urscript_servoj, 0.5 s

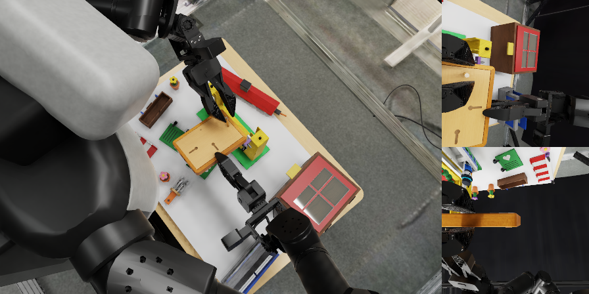R joints -75 -61 133 -102 54 -18 -44, 233 -79 263, 1 98 -20, 7 20 98, 21. L joints -23 48 -44 -124 30 44 -43, 317 -11 299, -5 -81 -59, -99 -5 14, 22. Camera 117 -236 1142, 15 19 -97, 78 -62 0
servoj([-1.3007, -1.0619, 2.3168, -1.7844, 0.9492, -0.3103, -0.7626]) # right
rq_move(197) # right
servoj([-0.3996, 0.8386, -0.7600, -2.1721, 0.5201, 0.7638, -0.7536]) # left
rq_move(193) # left

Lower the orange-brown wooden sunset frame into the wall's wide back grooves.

servoj([-1.3007, -1.0618, 2.3145, -1.7862, 0.9492, -0.3082, -0.7637]) # right
rq_move(255) # right
servoj([-0.3987, 0.8399, -0.7653, -2.1737, 0.5154, 0.7686, -0.7514]) # left
rq_move(191) # left
